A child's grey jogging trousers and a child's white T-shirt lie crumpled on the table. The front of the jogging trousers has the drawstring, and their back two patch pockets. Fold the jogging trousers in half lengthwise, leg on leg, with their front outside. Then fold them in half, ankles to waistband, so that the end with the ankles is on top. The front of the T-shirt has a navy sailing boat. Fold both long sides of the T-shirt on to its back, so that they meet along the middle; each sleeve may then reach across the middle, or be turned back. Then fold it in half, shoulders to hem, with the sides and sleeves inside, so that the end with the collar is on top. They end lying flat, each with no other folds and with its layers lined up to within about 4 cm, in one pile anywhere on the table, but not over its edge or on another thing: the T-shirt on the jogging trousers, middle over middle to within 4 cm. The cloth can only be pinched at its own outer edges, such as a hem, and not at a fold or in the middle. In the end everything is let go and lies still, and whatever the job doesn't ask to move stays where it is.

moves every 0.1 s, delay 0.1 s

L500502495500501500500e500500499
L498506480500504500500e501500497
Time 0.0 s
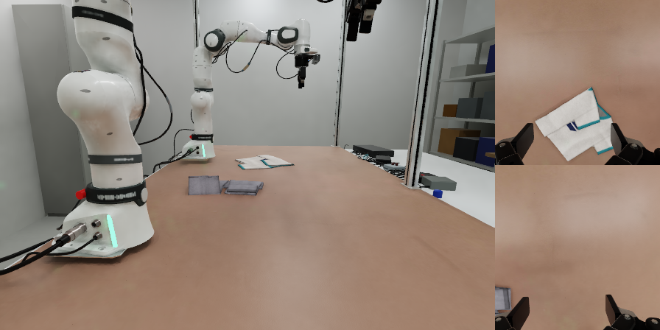C513 R557471409495600505492504400090e444420410 L575482657502600497493497400088e455418672

L495512457500509500500e501501493
L490520429500515500500e501501489
L482529404500520500500e501501484
L471536385501524500500e500501481
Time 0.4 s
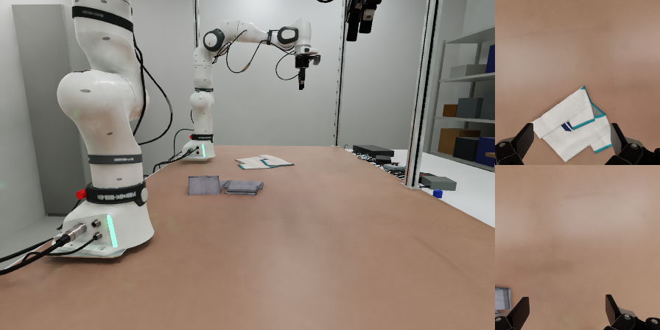C513 R557471409495600505492504400090e444420410 L572486640501600497481497402088e455419669

L458541373501527500500e498502478
L443544367501530499500e495502475
L456531409501521499500e495501482
L445532411502522499500e492501482
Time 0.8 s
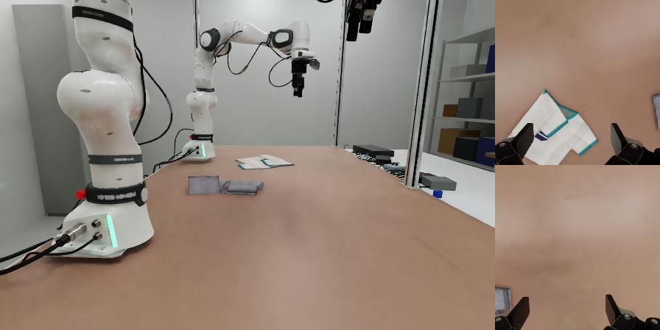C513 R557471409495600505492504400090e444420410 L557499599498600497454496412088e455419663

L432534411502525498500e489501481
L411540399502530498500e485501478
L430531425501524498500e488500484
L420533429501525498500e486501483
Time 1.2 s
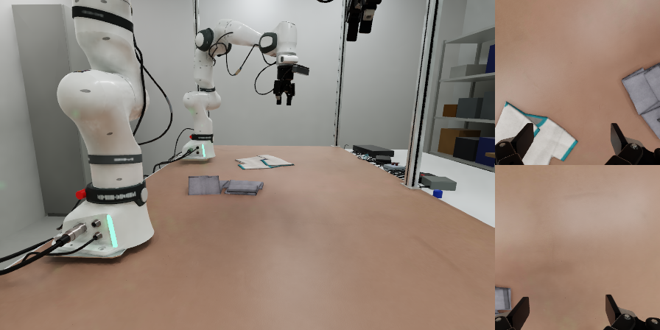C513 R557471409495600505492504400090e444420410 L533509570497600498432497426088e452420656

L415533437501525497500e485501484
L401535437501528497500e481501484
L391536441501529497500e479501484
L396534452501527497500e480501486
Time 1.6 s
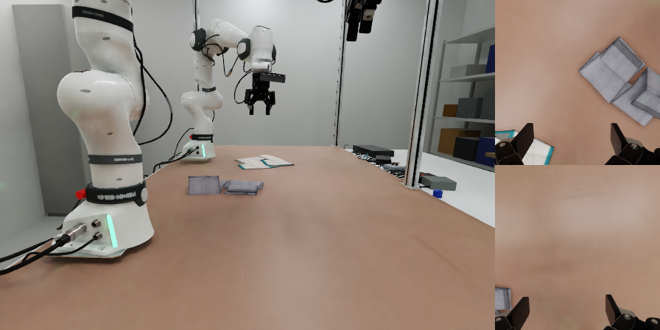C513 R557471409495600505492504400090e444420410 L503519549497600499416497446088e447420650

L413529467501523497500e483501490
L437522480500518497500e487500494
L464513490500512497500e491500498
L486506497500507497500e495499501
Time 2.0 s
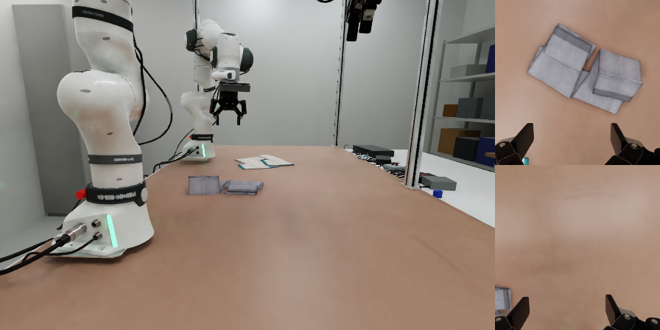C513 R557471409495600505492504400090e444420410 L476528539498600501407498464088e443421647

L500501501500504497500
L507499502499503497500
L507499502499502498500
L506499502499502498500
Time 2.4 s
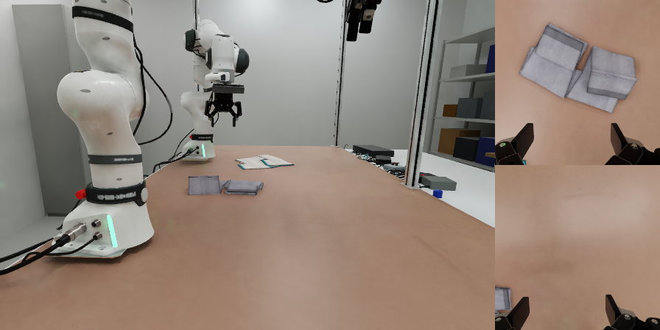C513 R557471409495600505492504400090e444420410 L475528538498600501406499465088e442421646

L504499502499502498500
L503499502500502498500
L501499502
L499498502
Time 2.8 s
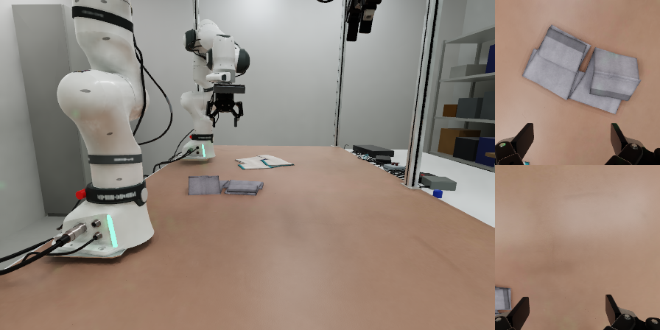C513 R557471409495600505492504400090e444420410 L477528539500600501406500467088e442421646

L499498502
L499498502
L500498502
L500498502
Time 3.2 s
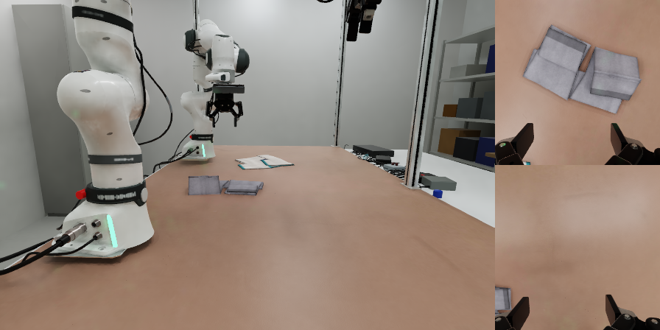C513 R557471409495600505492504400090e444420410 L476528539500600501405500467088e442421646

hold
hold
hold
hold
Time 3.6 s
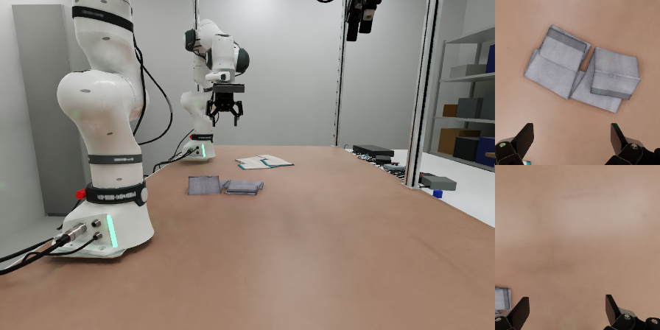C513 R557471409495600505492504400090e444420410 L476528539500600500405500467088e442421647

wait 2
L499503500499498500500
L497504500499497501500
L489516500495486503460
L482526501492475505460
L472537503489463508460
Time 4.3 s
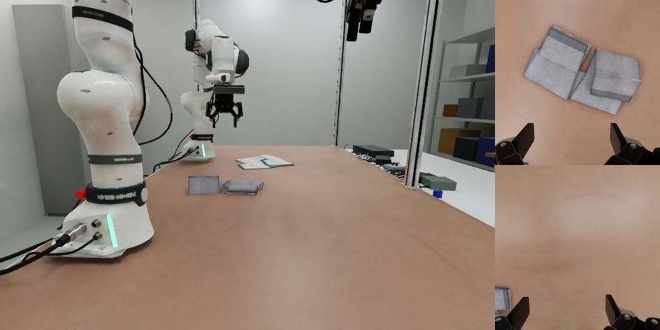C513 R557471409495600505492504400090e444420410 L476531539500600497408499460072e441420647

L465543505487457510460
L463544507487455511467
L463542507487455511477
L465539507487456511491
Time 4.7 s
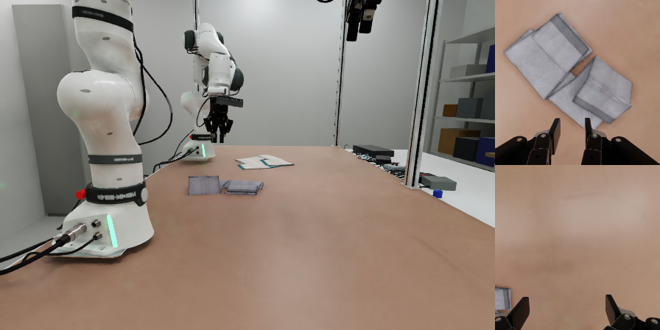C513 R557471409495600505492504400090e444420410 L467545539497599483433485427024e440420648

L466538506487456511500
L466539505487454511500
L467542505487453511500
L469544503488455510500
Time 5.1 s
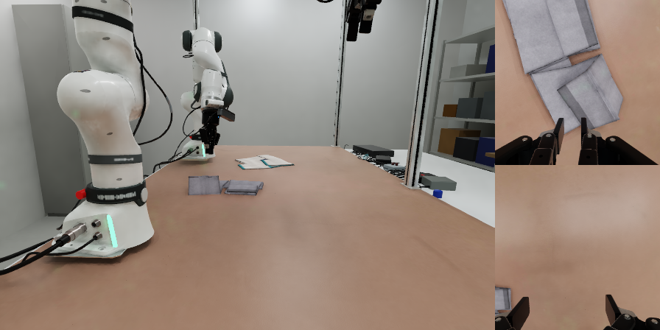C513 R557471409495600505492504400090e444420410 L457556541498595467471468410023e438421646

L472546502489457510500
L481537499492468508500
L490528497495477506500
L499517495498486504500
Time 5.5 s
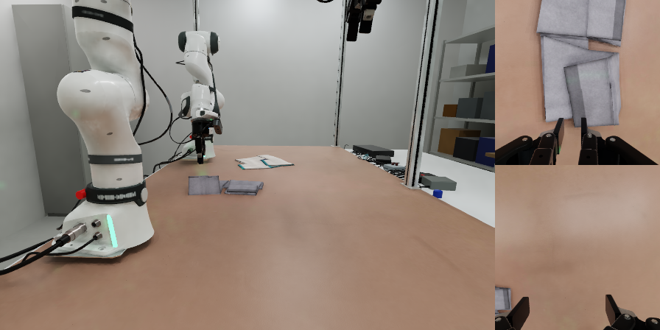C513 R557471409495600505492504400090e444420410 L448566543505591458503458409023e436423640

L505509495499490504500
L505504494500493503500
L503503493500494503500
L501503493500494503500
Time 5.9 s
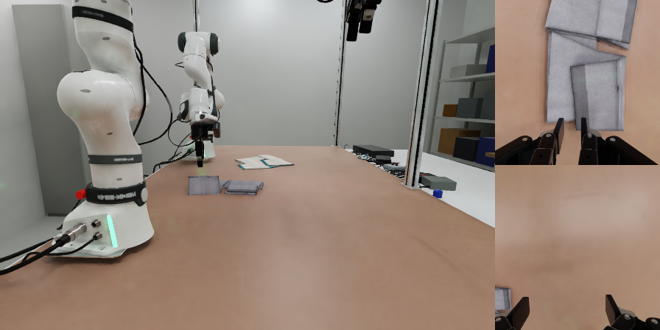C513 R557471409495600505492504400090e444420410 L449568544506591458507458410023e436424637

L500503493500495503500
L499503494500496503500
L498505495501498502500
L498505497
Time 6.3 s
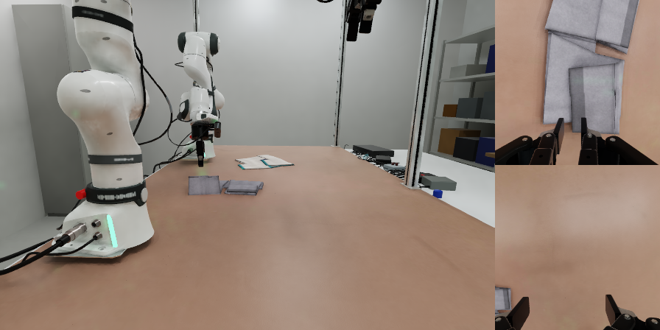C513 R557471409495600505492504400090e444420410 L450567542506590457511457410023e436425636

L499504499
L500502500
hold
hold
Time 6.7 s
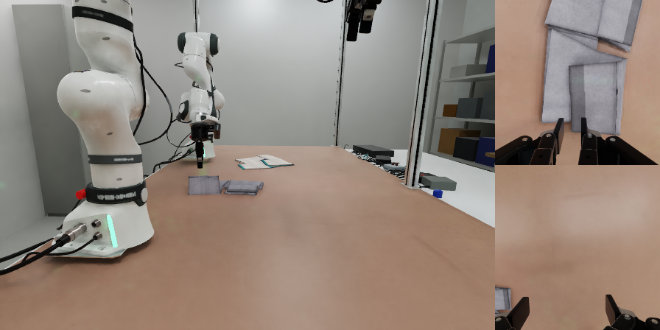C513 R557471409495600505492504400090e444420410 L449569541505591458512458410023e436425635

L501498501
hold
L500498501
L499498501
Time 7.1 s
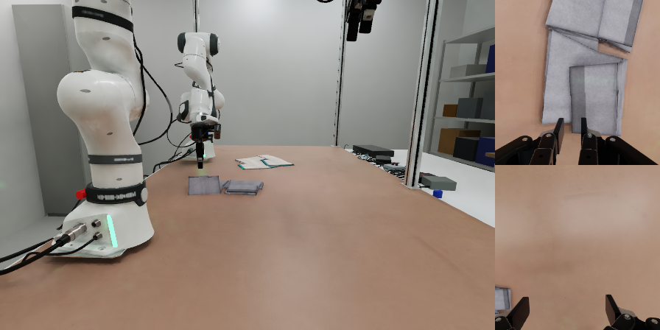C513 R557471409495600505492504400090e444420410 L449569542505591459512458410023e436425635

L500498501
L500498501
L500498501
L500498501
L500498501
L500498501
L500498501
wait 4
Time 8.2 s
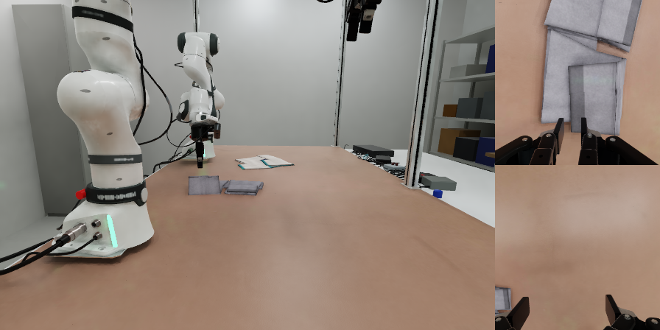C513 R557471409495600505492504400090e444420410 L449568541505591458512458410023e436425635

L500501502
R500501501e500500500 L500501502
R502504505500496500500e501500501 L500501502
R503509511500492500500e501500502 L500501502
R505515519501487499500e502500503 L500501502
R507522527501482499500e502501504
R508528534501477498500e502501506
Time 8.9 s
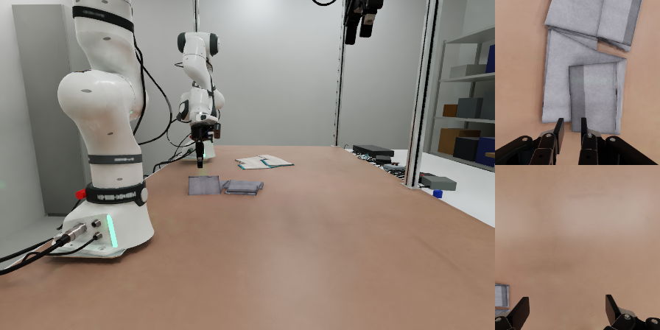C513 R558474413494600504502505400090e445420411 L449568542505591459512458410023e436425635

R508533541501472498500e503501507
R507537546501468498500e503501508
R504541551501465498500e503501509
R501544555502462498500e502501510
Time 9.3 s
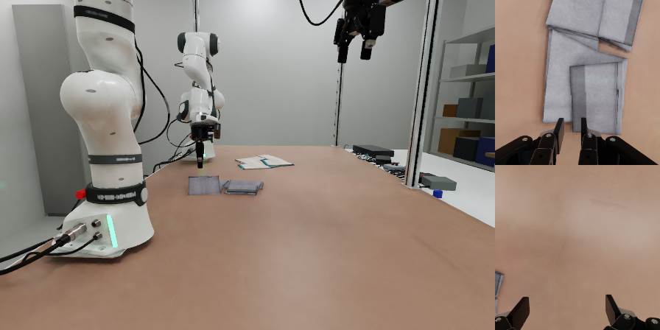C513 R561484426495600504532506405090e446421413 L449568542505591459512458410023e436425635

R498548559502459498500e502501511
R494550562502456498500e501501512
R489553564502454498500e501501513
R485554565502452498500e500501514
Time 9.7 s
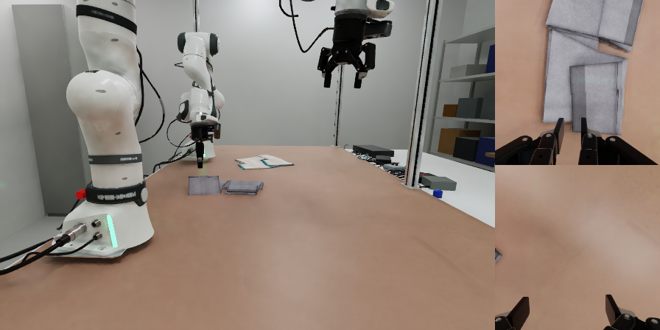C513 R560499446494600503569506428090e448422417 L449568542505591459512458410023e436425635

R480556564502451498500e499501515
R475556563502450497500e498501515
R470557562502449497500e496501515
R464556560502449498500e495501515
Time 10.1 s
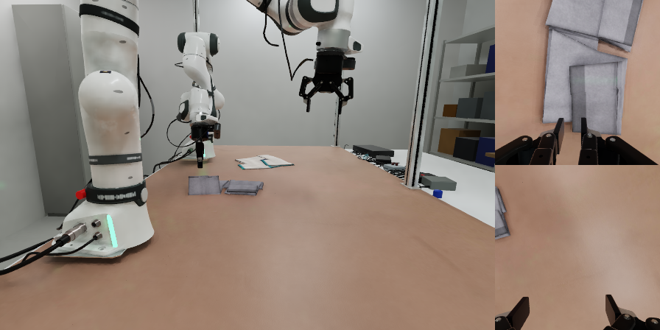C513 R553517467495600502596505473090e448422422 L449568542505591459512458410023e436425635

R459555557502449498500e495501515
R456554554502449498500e494501515
R454553550502449498500e494501515
R452551545502450498500e493501514
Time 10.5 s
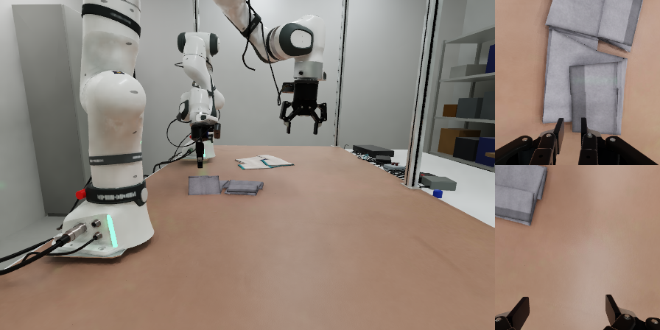C513 R540534485496600501596504526090e447423428 L449568542505591459512458410023e436425635

R451548540502452498500e493501514
R450545535502454498500e492501513
R450542530501456498500e491501512
R451539526501458499500e491501512
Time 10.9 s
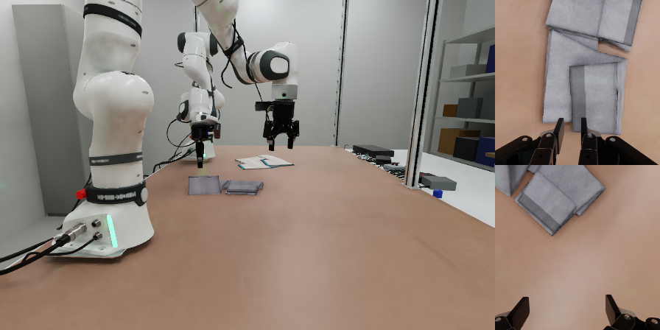C513 R525549498498600500572502569090e446424433 L449568542505591459512458410023e436425635

R454535521501460499500e491501511
R457532517501463499500e492501510
R461528514501466499500e492500508
R465524510501470499500e492500507
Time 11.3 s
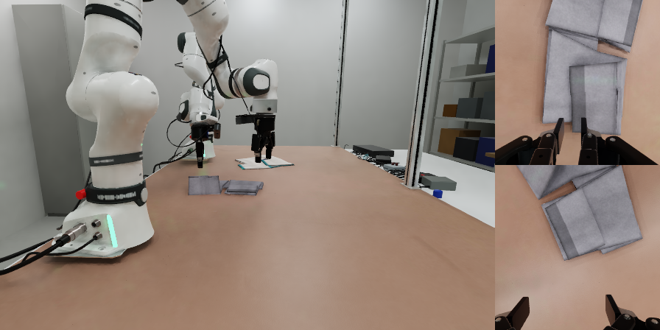C513 R511559505499600499540502592090e444424436 L449568542505591458511458410023e436425635

R470520507501475499500e493500505
R476516505501479499500e494500504
R482512503501484499500e495500502
R489508501501489499500e496499501
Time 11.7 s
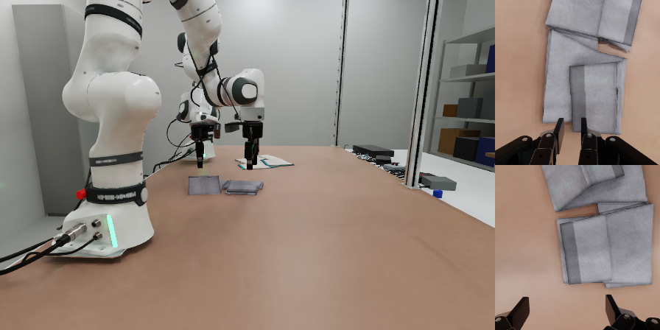C513 R502565508499600499517501599090e442425438 L449568542505591458511458410023e436425635

R495504499501494499500e497499500
R499502498501497500500
R500500498
hold
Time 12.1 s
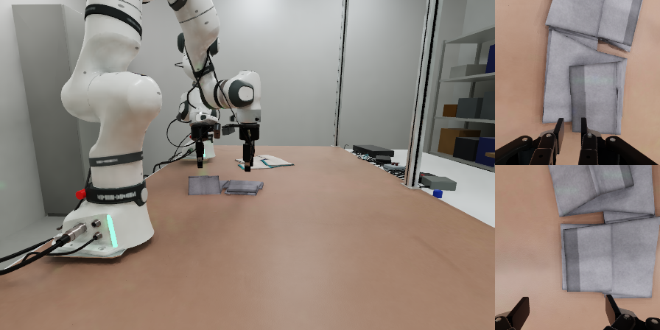C513 R501566508500600499513501599090e442425439 L449568542505591458511458410023e436425635

hold
hold
R498500500
hold
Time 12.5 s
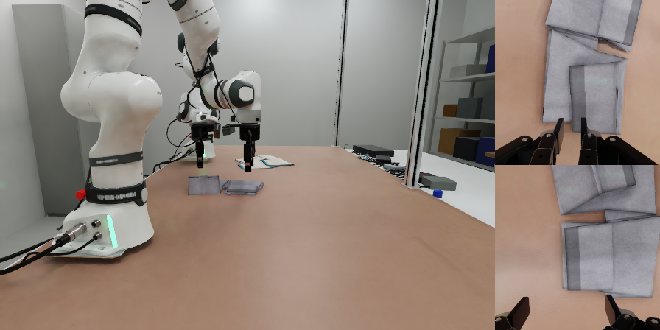C513 R501566508500600499512501599090e441425439 L449568542505591458511458410023e436425635

hold
hold
hold
R499506499500500500460 L501505498499499500500
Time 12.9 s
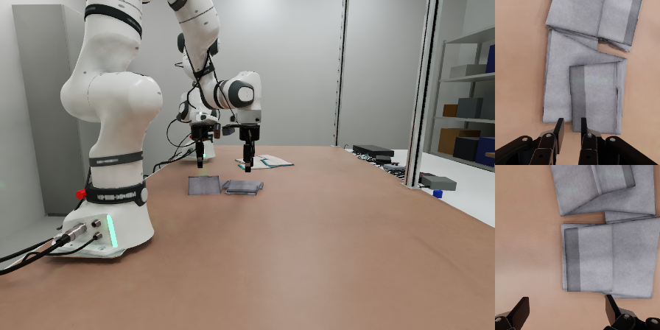C513 R501566508500600500512500599090e441425439 L449568542505591458511458410023e436425635

R498515499500499500460 L501512495
R498526499500499500460 L501521492
R498533499500499500466 L502528490499499500500
R499534500500499500481 L502532488
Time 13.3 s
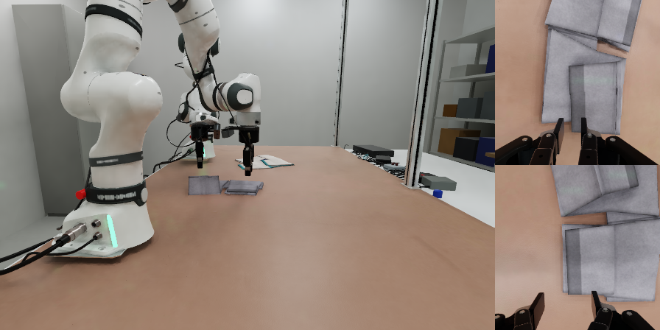C513 R500570507500600501511499599049e442426441 L449570542506590457512457411023e438427633

R499531502499499500491 L501532485498500500500
R498525503 L501529482
R498517505 L500524481
R498514506 L500522481
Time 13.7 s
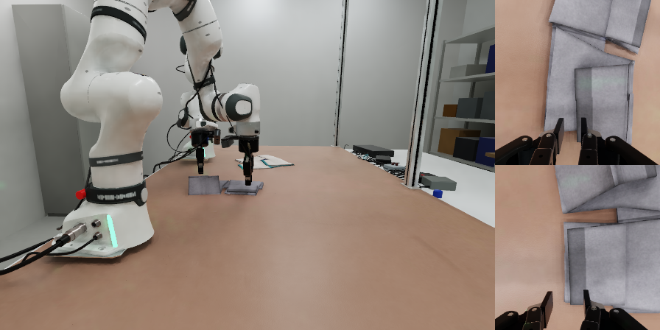C513 R500578506500600500511500599040e444428445 L450576541507590456512456411023e441430628

R498514506 L499519482
R499516506 L499519483
R499519506 L499519483
R499520505 L499520484
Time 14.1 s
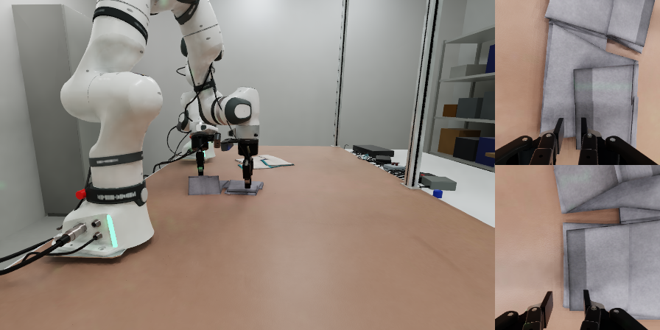C513 R500581506500600500511500599040e445430447 L450579539507590456512456411023e443433624

R499518505 L499519484
R500515505 L499518485
R500512506 L499516486
R501510507 L500515486
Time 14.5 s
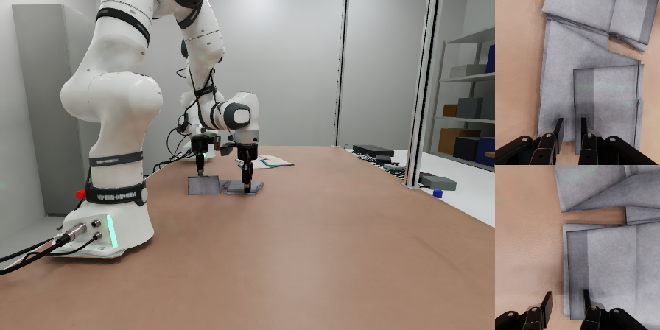C513 R499584505501600500511500599040e446431449 L450582538507590456512456411023e443435622

R501509507 L500514487
R501510506 L500514488
R500512506 L500514488
R500513505 L500515488
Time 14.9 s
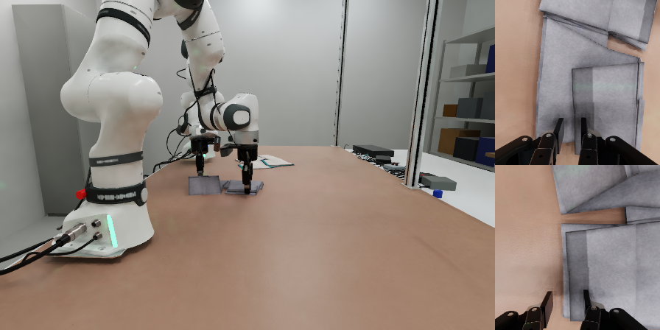C513 R500585506501600500511500599040e446431450 L450582537507589456512455411023e444436621

R500513505500499501460 L500516488499500501476
R500514505500499501460 L500517488499500501476
R500514505500500501460 L500516489499500501478
R499515501499500502475 L499515489499501502488
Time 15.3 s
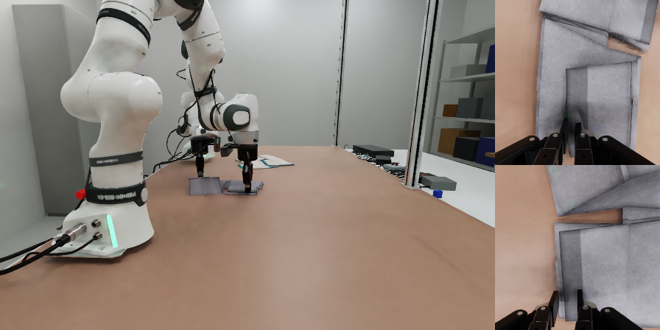C513 R500584507502600502510498599014e446432450 L450583537508589455512455412011e444437620

R498516500499500502487 L500514490500501502488
R498515501499500502488 L500514490500500502488
R498515501499500502488 L500514492
R498515501499500501488 L500514493
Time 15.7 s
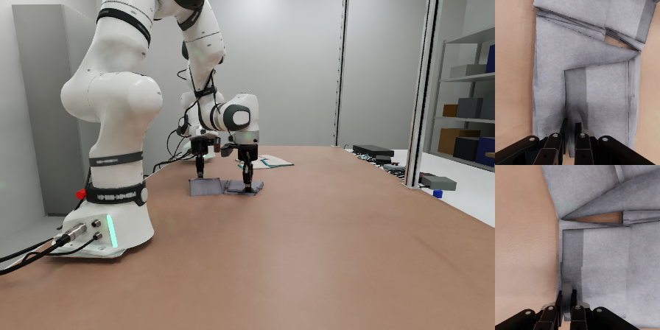C513 R500585507501600502510498599012e446432450 L450583536507589455512454412011e445437620

R498515501 L500514494
R498515501 L500514494
R498515501 L500514494
R498515501 L499514495
R498515501 L499514495
R498515501 L499514495
R498515501 L499514495
R498515501 L499514495
R500500500500500500490 L500500500500500500490
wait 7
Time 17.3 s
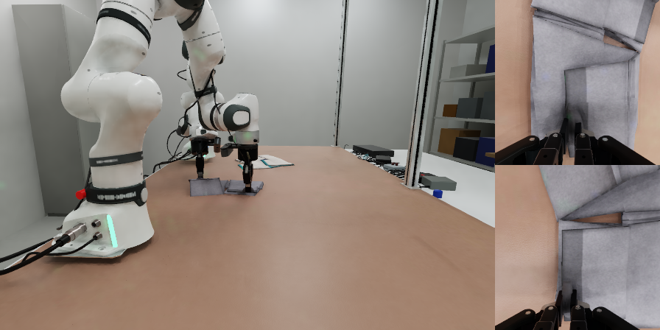C513 R500584507501600502510498599012e447431450 L450583535507589454513454412011e445437620

hold
hold
hold
hold
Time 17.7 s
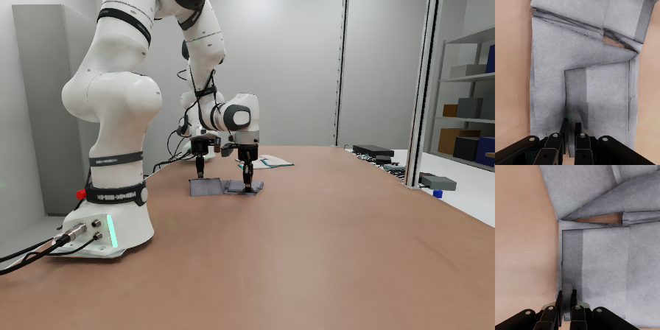C513 R500584507501600502510498600012e447431450 L450583535507589454512454412011e444437620

hold
hold
R500500500 L499500501
R500499500 L499499501
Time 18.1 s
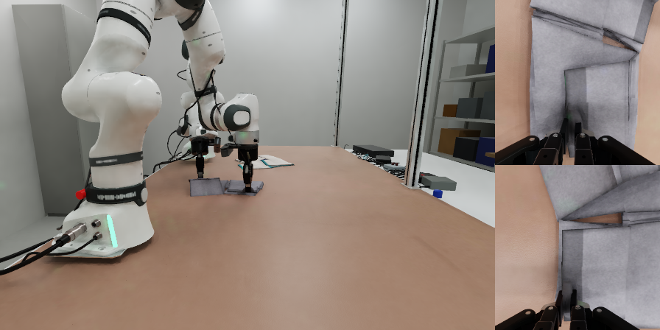C513 R500584507501600502510498599012e447431450 L450583535508589454512454412011e444437620

R500492502 L499492499501501500490
R501485503 L499486497502502500490
R502469507499501501490 L499471494503504501490
R503455510 L499457489503505501490
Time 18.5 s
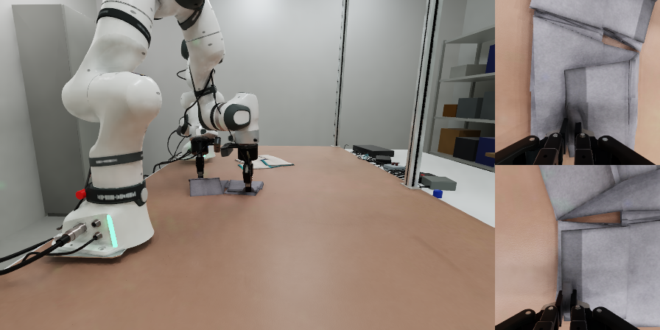C513 R500583508502600502510498599012e446430448 L450582536507590456511456411011e442435622

R505435514 L500438485503507501490
R507422516499502501490 L500424482503508500490
R506412516 L497414483503510501490
R505408517499503501490 L494408485503512501490
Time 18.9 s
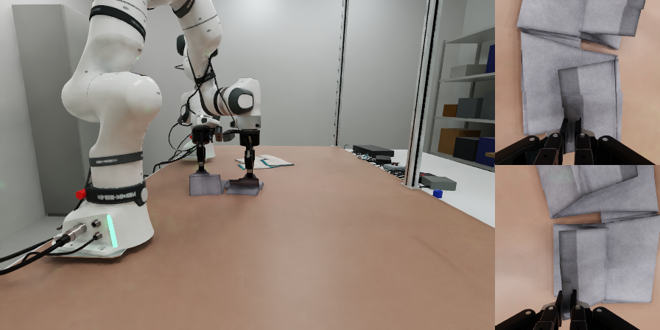C513 R502565512501600501512499599012e442426440 L452565532504592460505460408011e436427634

R505408516499503501490 L494407489503512502490
R505409516499503501490 L498408492503512501490
R506411514499503501490 L500409495503513501490
R506412514499504501490 L500409496503513500490
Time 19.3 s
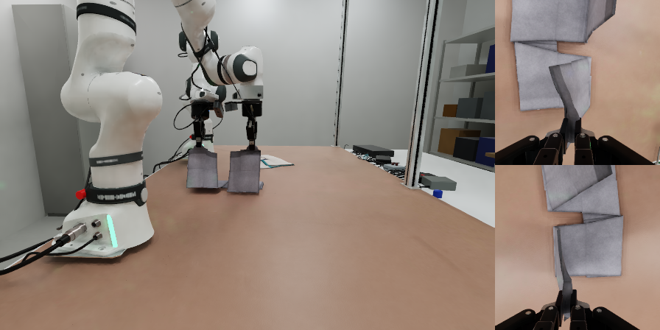C513 R504538516501600500516500599012e437421430 L451539531498594465494465406011e436419652

R505412512499505501490 L501409499503514500490
R505412510500507501490 L502409501504515499490
R504413508500509501490 L506409505505516498490
R503413505500511501490 L509408509505518497490
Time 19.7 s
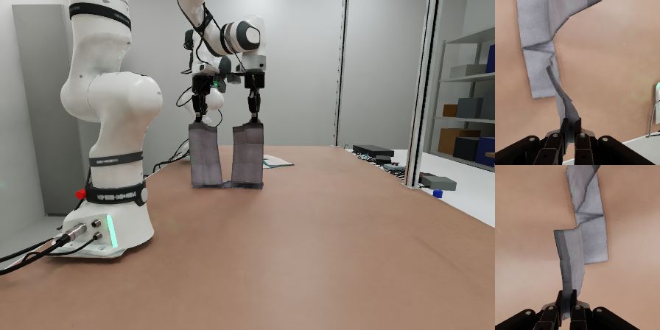C513 R507513518501600500523500597012e434419425 L451514534493596472483471406011e439416665

R502414503500513501490 L512409513506519496490
R501415502500514502490 L513410516507521496490
R501418501500517502490 L515413519508523495490
R500420501500519502490 L517415521508524494490
